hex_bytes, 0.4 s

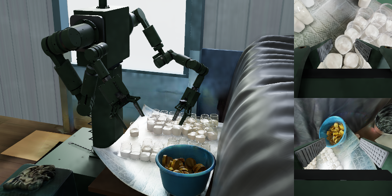R -51 608 1356, 53 83 -18, -75 36 -56, 85. L 183 847 1908, -46 86 -24, -47 -1 88, 63. Camera 931, 0 34 94, 100 0 0

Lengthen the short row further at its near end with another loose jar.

8008008008008008000007C77FF85380E81880A554
